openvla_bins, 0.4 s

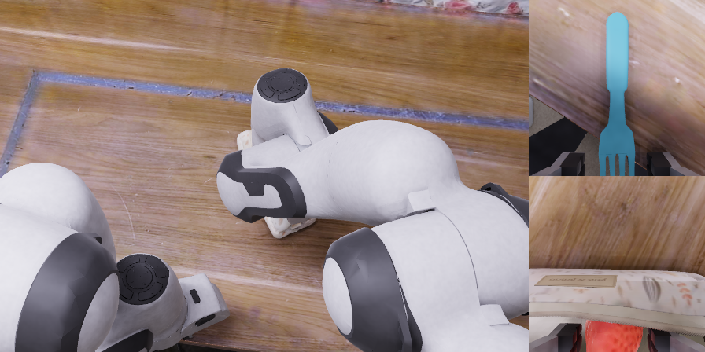R 25 13 1215, 0 49 87, 33 82 -46, 47. L -149 257 1109, 1 47 88, 91 -37 19, 42. Camera 1112, 0 -47 -88

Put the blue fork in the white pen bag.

128 128 128 128 128 128 159 128 129 128 127 129 127 138
